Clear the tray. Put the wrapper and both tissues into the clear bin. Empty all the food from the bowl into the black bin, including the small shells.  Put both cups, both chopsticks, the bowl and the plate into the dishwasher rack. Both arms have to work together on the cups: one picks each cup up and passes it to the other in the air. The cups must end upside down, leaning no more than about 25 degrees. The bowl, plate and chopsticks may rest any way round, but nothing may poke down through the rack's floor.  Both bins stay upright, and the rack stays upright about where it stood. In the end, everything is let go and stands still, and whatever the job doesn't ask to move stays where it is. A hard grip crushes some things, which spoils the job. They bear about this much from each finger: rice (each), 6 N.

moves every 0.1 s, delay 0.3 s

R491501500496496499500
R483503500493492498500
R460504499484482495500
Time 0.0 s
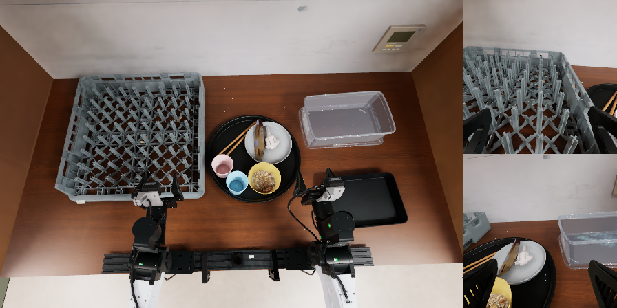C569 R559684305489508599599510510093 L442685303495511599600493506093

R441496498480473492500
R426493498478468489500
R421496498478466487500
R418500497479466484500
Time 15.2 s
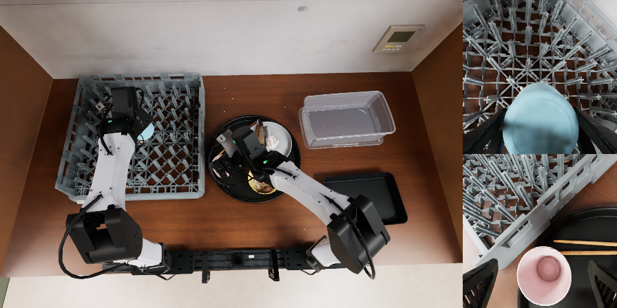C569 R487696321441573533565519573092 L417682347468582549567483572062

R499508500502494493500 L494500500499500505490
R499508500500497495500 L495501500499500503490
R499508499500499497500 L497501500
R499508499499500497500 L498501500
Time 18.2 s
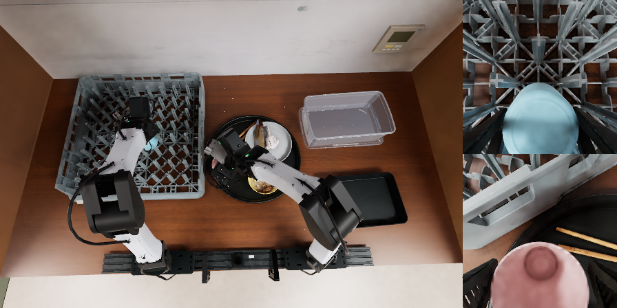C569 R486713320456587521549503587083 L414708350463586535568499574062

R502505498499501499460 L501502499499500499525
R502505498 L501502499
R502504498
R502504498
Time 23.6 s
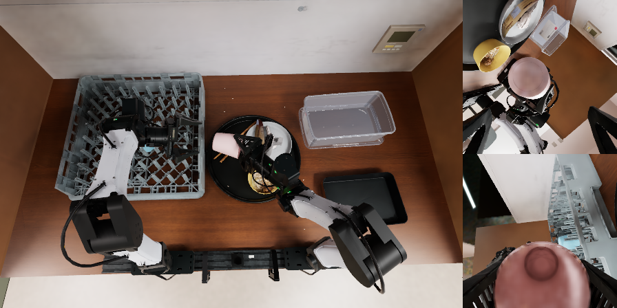C569 R500680328428509569498599486074 L473671329592537514517431570092

R501486502504500501490
R500487502504500501490
R500487502504500501490
R499489502503500501490
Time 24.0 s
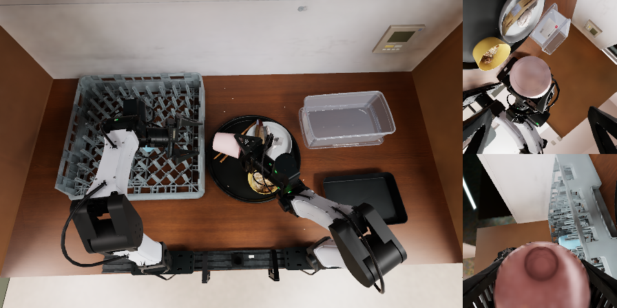C569 R500680328428508569497599485074 L473671328592537513517431571092

R499490502
R499493501
R499497501
R500500500
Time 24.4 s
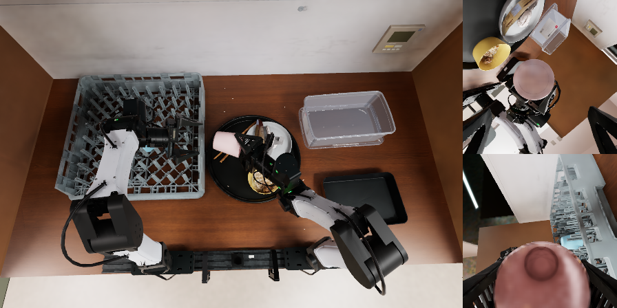C569 R500678328428507569496599487074 L473671328592537513517431571092

hold
hold
hold
L503502500
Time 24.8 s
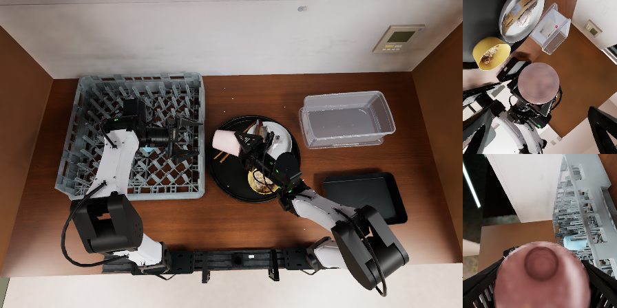C569 R500677328428505569496599488074 L473671328592537513517431571092

L508504501
L519508502
L527509503
L532509501497499500500
L532509502495497500500
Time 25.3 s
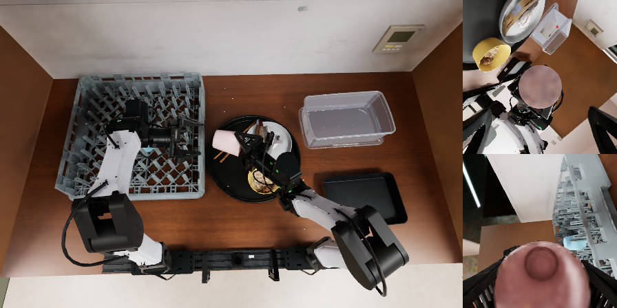C569 R500677328428505569496599488074 L474672328592537513517431571092

L524507502494496501500
L516505501493496501500
L506501502496496501500
L501498502498497501500
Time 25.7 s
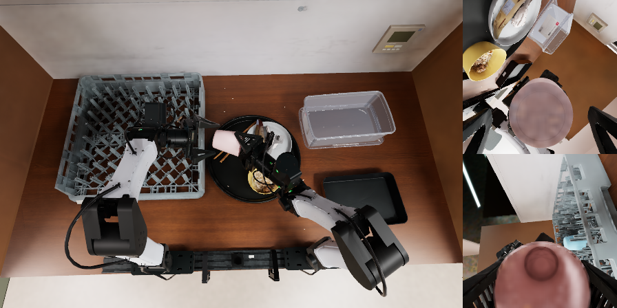C569 R500677328428505569496599488074 L487677330593535512519428567092

L499497502
L499496502
L499496502502499502500
L499496502503499502500
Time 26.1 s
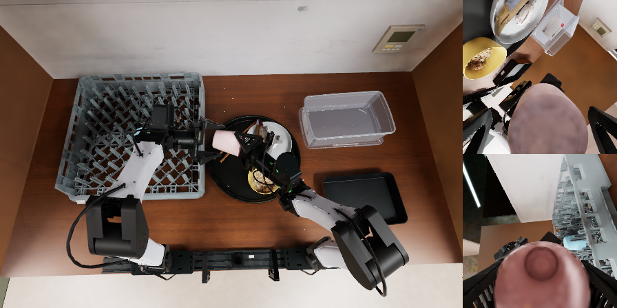C569 R500677328428505569496599488074 L490679330592536512517433572092

L499495502503499501460
L500495502502499501460
L500497502502500500460
L500499500501500500460
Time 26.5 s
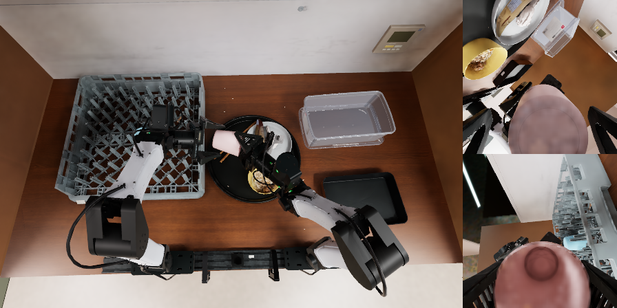C569 R500677328428505569496599488074 L489679330592537512517433572082

L500499500501500500460
L501499500500500500460
R500500501500500500519
R500500501500500500519
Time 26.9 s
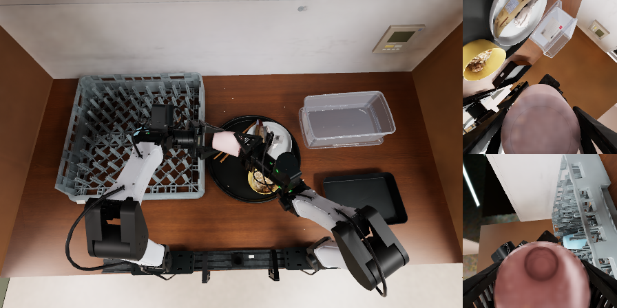C569 R500677328427506568497599488074 L489678330592537514517432571062

R503499499500500500516
R506499497
R518499488 L496498501
R529502480 L493499502
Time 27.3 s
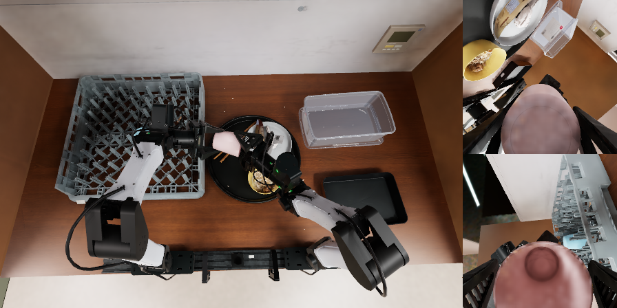C569 R500677328427506568497599488091 L490678330592538513518432571062

R535511484500501491500 L477499505502498503490
R533516492501502483500 L463499510505496507490
R528527512503504467480 L440495515513490519490
R524535526505504455480 L427492516519486531490
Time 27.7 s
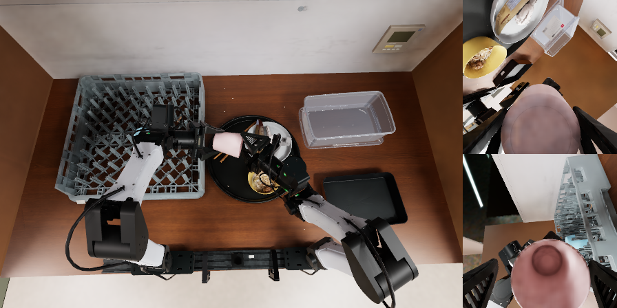C569 R506674325428505570496599490092 L489678329592538512518434573062

R525533541507502448490 L416491510522483543490
R531532549507500443500 L410489506523483551490
R537543549502496441500 L407493499520483556490
R540546547498492440500 L405498494515483559490
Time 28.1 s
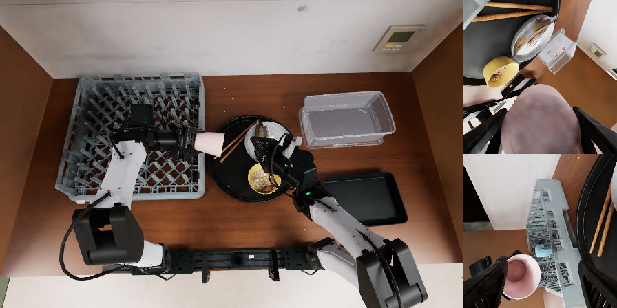C569 R515683328437531572528595484072 L472678330581553525521434572062

R540550542493486442500 L406505486509483561490
R539553538489482444500 L407512479503483562490
R535552530487479451500 L413523476497484561490
R530551524485478457500 L417527474493484560490
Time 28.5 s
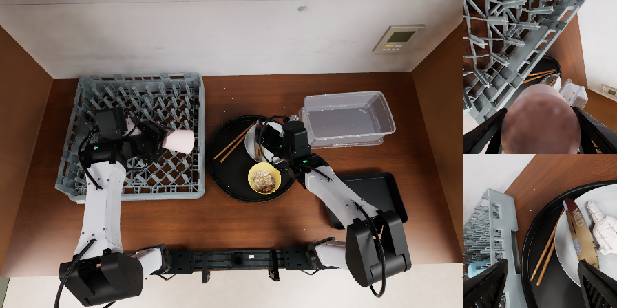C569 R525696343462565566576562481072 L447672329539576552544435561062

R522537514489483470500 L435525477490487550490
R515524509494488481500 L451520480489490539490
R510514503496493489500 L468511487492494526490
R507511501497496493500 L479507490494496516490
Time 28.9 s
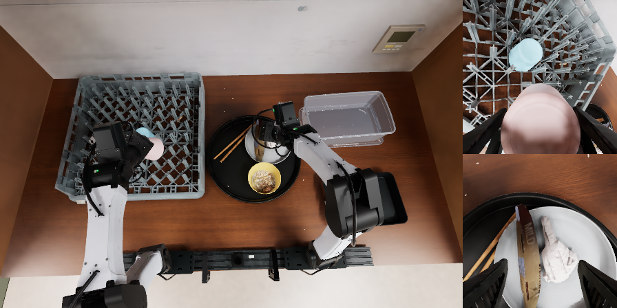C569 R534711351488587547598518492072 L424677324486580559565462566062

R506513499496498495500 L487504494495497509490
R505515497496500497500 L491504496496498506490
R505515497496500497500 L493504497496499505490
R505515497496500498500 L494505497496499504490
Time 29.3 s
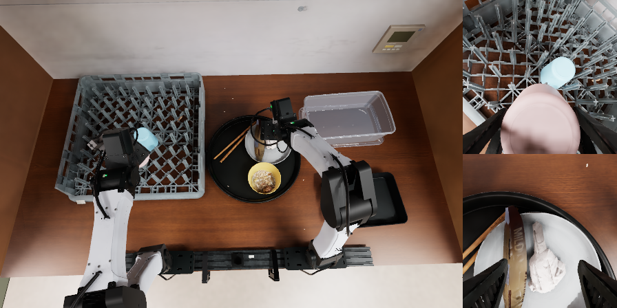C569 R536712354493589545600508500072 L417680321464576554568481571062

R504513497496500498500 L495505498497499503490
R503507498 L497505499497499502490
R501503499 L499506499
L500505499
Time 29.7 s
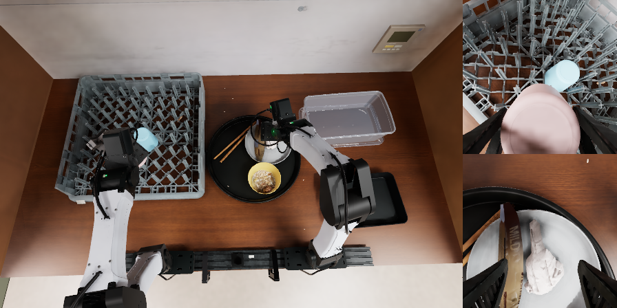C569 R537715353495590543600506500072 L415679320461575553568485572062

L500503499
hold
hold
hold
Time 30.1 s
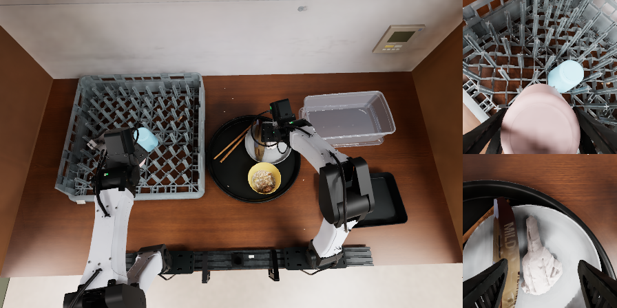C569 R537716353495591542600505500072 L414680320459576551568487573062

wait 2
R501504499499502500500 L500504501
R502508498498504500500 L500509502499500499490
R503519495496506499500 L500520505495500499490
R504528492494508499500 L500528507492500498490
R504532490492507499500 L500536506489500498490
R503533489492505498500 L500539505488500497490
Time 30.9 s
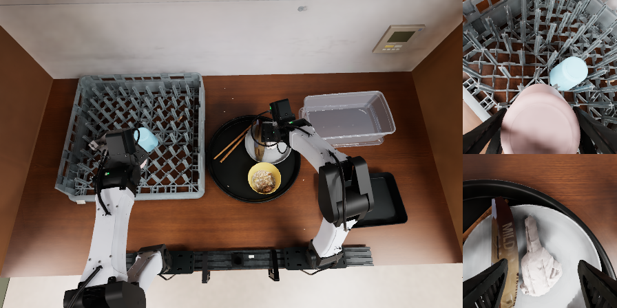C569 R538717353496591541600504499072 L414683320460577549568489573062

R502526490493503499500 L499537506490500498490
R501520492495502499500 L499536506493500498490
R500514493497502500500 L499531506497500499490
R500514493496502500500 L499529506
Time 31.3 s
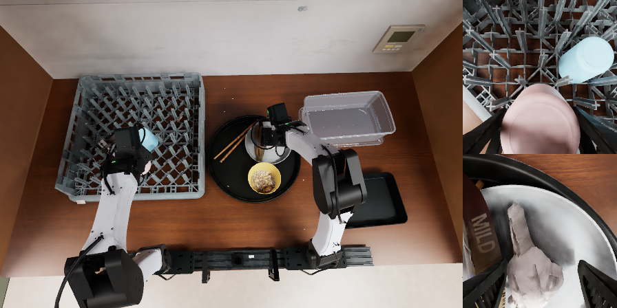C569 R539726351500594534600502495072 L414696321462585537567498574062

R500514492496502500500 L500520505
R500513493497502500500 L500513503
R500514492496502500500 L500505502
R500514492496502500500 L500501503
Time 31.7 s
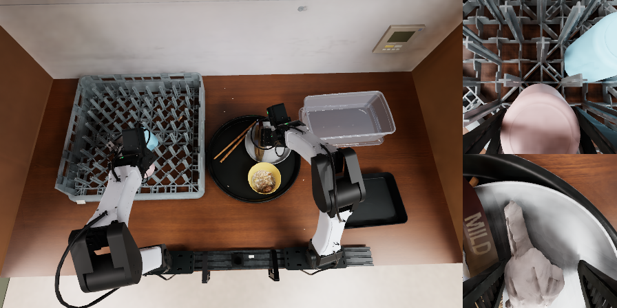C569 R539727351500594533600502494072 L414707322462587533567501574062

R500514492496502500460 L500499503
R500514492496501500460 L500499503
R500514490496501500460 L500499503501500500532
R499514490496501500460 L500499503501500500532
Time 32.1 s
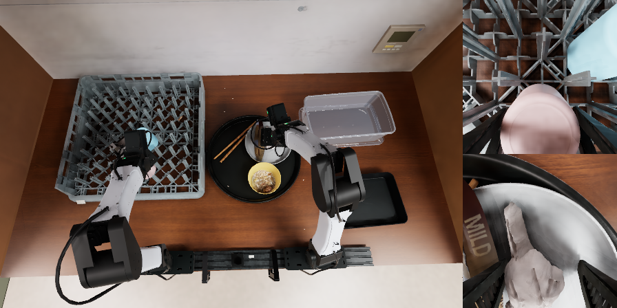C569 R539727351501594533600502493061 L414710322462587532567502574062

R499514490496501500460 L500499503501500500524
R500514490496501500490 L500499502
R500514490496501500490
R499514490496500500490
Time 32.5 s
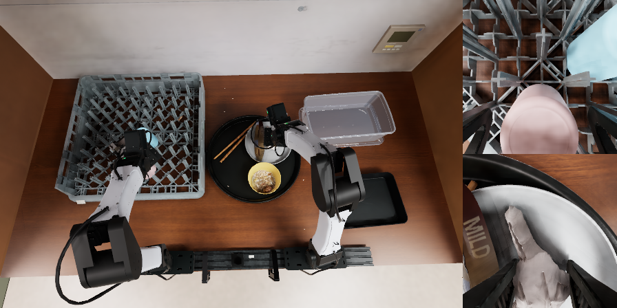C569 R539727351501594534600501493050 L414710322462587532567501574092

R500514490496501500490
R500514490496501500490
R499514490496501500490
R499514490496501500490
R499508491497501500490 L500492502503500500500
R499502491499501501490 L500484503505500501500
R500484494502500502490 L504466506510504503500
R501466497506499503490 L508448509514507505500
R508442504508495503490 L527444515509520508460
R514419513511492504490 L543450520501531510460
R526407525514491504490 L562460527497542512478
